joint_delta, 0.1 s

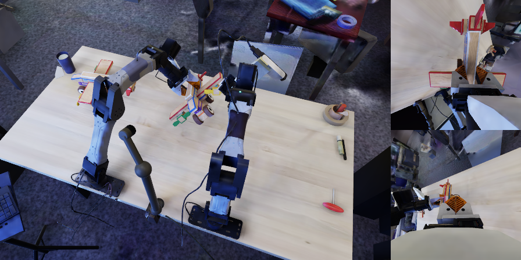R joints 5 88 86 -39 -18 30, 442 -149 272, 69 36 -62, -5 -84 -54, 0. L joints -16 125 120 -61 34 -57, 463 0 171, 16 -63 -76, 49 -62 62, 31. Camera -246 -248 1037, 51 17 -85, 32 -95 0

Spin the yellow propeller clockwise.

R480462403557469473500 L500500500501500500469
